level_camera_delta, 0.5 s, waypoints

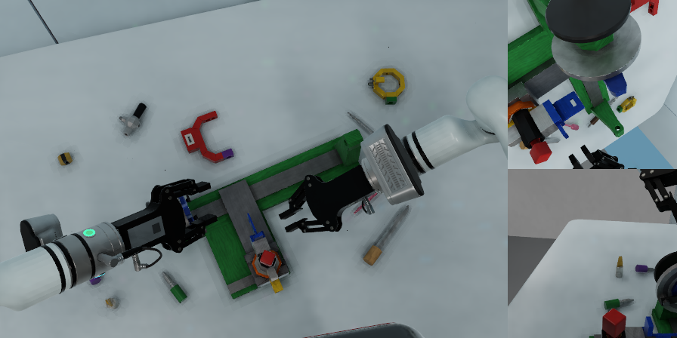R 55 924 182, -80 48 -36, -40 2 92, 14. L -70 832 186, 72 52 46, -16 -52 84, 40. Camera 1063, 0 96 27, 100 0 0

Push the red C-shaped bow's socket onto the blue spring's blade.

R514494507500500500499 L502497497507517534501
